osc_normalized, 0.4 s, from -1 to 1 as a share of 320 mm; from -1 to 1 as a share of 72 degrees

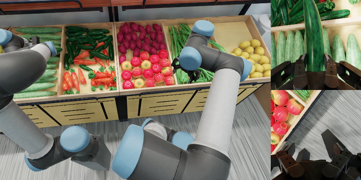R 323 -251 894, -4 0 -100, -66 -75 2, 85. L 539 614 796, 53 -3 -85, -85 -11 -52, 36. Camera -171 -18 1539, 53 1 -85, 5 -100 2

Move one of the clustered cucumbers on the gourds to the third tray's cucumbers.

[0.000, 0.000, 0.000, 0.000, 0.000, 0.000, -1.00, 0.097, -0.591, -0.081, 0.049, -0.036, -0.255, 0.62]
